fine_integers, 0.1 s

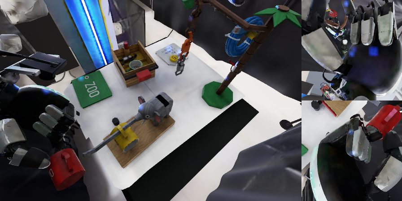R 534 -303 133, 93 -25 -26, 9 -53 84, 2, tips 16 85 74, 15 57 77, 15 73 13, 34 72 4, 50 73 -9. L 494 231 255, 30 -49 -82, 49 -66 57, 34, tips 35 -105 68, 35 -44 70, 19 -73 9, 32 -72 -5, 47 -70 -19. Camera 668 -182 402, -41 33 -85, 60 80 2
53352,-30261,13344,18708,7877,12349,229,1609,8537,7380,1534,5676,7686,1490,7319,1255,3416,7180,368,5023,7326,-891,49374,23137,25502,24200,7820,1861,3369,3530,-10487,6765,3452,-4404,7000,1874,-7255,928,3161,-7160,-467,4665,-7028,-1864

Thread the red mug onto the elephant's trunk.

54073,-30186,13353,18395,8031,12497,0,1610,8553,7385,1535,5665,7690,1489,7318,1255,3416,7180,368,5020,7325,-898,49366,23121,25504,24182,7809,1858,3678,3534,-10465,6762,3452,-4442,6988,1874,-7255,927,3161,-7160,-467,4665,-7028,-1865
